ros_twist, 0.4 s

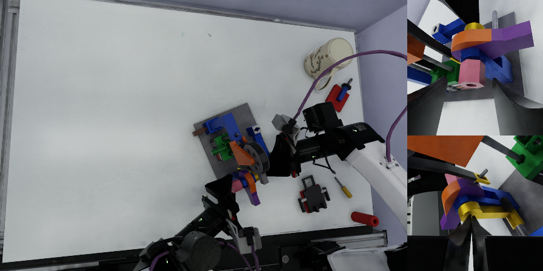R 270 -96 122, -24 90 -35, 62 -14 -77, 0. L 235 -13 119, 53 -82 -20, -75 -35 -56, 55. Camera 297 199 700, 12 -23 -97, -2 -97 23

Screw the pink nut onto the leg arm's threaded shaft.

right_twist: {linear: {x: 0.000, y: 0.000, z: 0.000}, angular: {x: 0.00, y: 0.00, z: 0.00}}
right_gripper: {position: 0.000}
left_twist: {linear: {x: 0.004, y: 0.002, z: -0.002}, angular: {x: -0.27, y: 0.64, z: 0.00}}
left_gripper: {position: 0.056}
